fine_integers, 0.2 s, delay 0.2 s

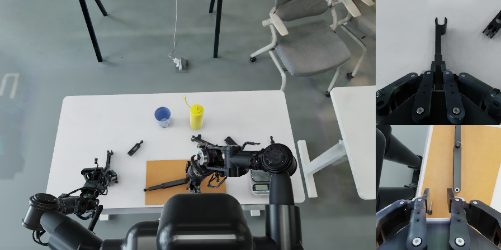R 265 5 147, -15 29 -95, 97 22 -8, 31. L 358 391 21, 66 2 -75, 3 -100 0, 12. Camera 34 -2 1272, 41 1 -91, 0 -100 -1
26468,526,14708,-17814,-22052,-1933,3092,35833,39076,2146,-29255,-448,-11114,1160

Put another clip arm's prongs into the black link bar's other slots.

26483,528,14707,-17817,-22046,-1942,3230,35492,38389,5743,-29612,181,-11193,0
